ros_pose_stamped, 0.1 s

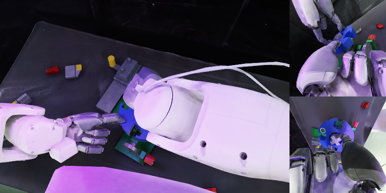R 398 46 229, 17 -20 -96, -76 -66 0, 54, tips -51 -61 202, -47 -124 203, -21 -75 99, -2 -79 92, 15 -87 82. L 356 102 191, 25 -97 1, 1 -1 -100, 27, tips -46 79 197, -45 117 199, -20 75 102, 0 77 96, 19 83 84. Camera 187 3 796, 38 9 -92, 24 -97 0
right_pose: {position: {x: 0.3978, y: 0.0461, z: 0.2289}, orientation: {x: 0.902, y: -0.411, z: 0.121, w: 0.056}}
right_gripper: {position: 0.0537}
right_thumb: {thumb_x: -0.0506, thumb_y: -0.0614, thumb_z: 0.2022}
right_index: {index_x: -0.0474, index_y: -0.1240, index_z: 0.2025}
right_middle: {middle_x: -0.0210, middle_y: -0.0753, middle_z: 0.0989}
right_ring: {ring_x: -0.0022, ring_y: -0.0788, ring_z: 0.0925}
right_little: {little_x: 0.0148, little_y: -0.0870, little_z: 0.0816}
left_pose: {position: {x: 0.3558, y: 0.1017, z: 0.1906}, orientation: {x: -0.089, y: 0.699, z: -0.704, w: 0.092}}
left_gripper: {position: 0.0271}
left_thumb: {thumb_x: -0.0460, thumb_y: 0.0794, thumb_z: 0.1967}
left_index: {index_x: -0.0453, index_y: 0.1172, index_z: 0.1985}
left_middle: {middle_x: -0.0197, middle_y: 0.0747, middle_z: 0.1020}
left_ring: {ring_x: 0.0004, ring_y: 0.0766, ring_z: 0.0956}
left_little: {little_x: 0.0187, little_y: 0.0831, little_z: 0.0844}

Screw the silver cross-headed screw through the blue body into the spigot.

right_pose: {position: {x: 0.3968, y: 0.0460, z: 0.2277}, orientation: {x: 0.927, y: -0.351, z: 0.121, w: 0.050}}
right_gripper: {position: 0.0554}
right_thumb: {thumb_x: -0.0505, thumb_y: -0.0617, thumb_z: 0.2021}
right_index: {index_x: -0.0472, index_y: -0.1237, index_z: 0.2025}
right_little: {little_x: 0.0147, little_y: -0.0871, little_z: 0.0816}
left_pose: {position: {x: 0.3589, y: 0.1038, z: 0.1904}, orientation: {x: -0.068, y: 0.702, z: -0.706, w: 0.071}}
left_gripper: {position: 0.0000}
left_thumb: {thumb_x: -0.0459, thumb_y: 0.0794, thumb_z: 0.1967}
left_index: {index_x: -0.0451, index_y: 0.1167, index_z: 0.1984}
left_middle: {middle_x: -0.0198, middle_y: 0.0748, middle_z: 0.1019}
left_ring: {ring_x: 0.0003, ring_y: 0.0767, ring_z: 0.0955}
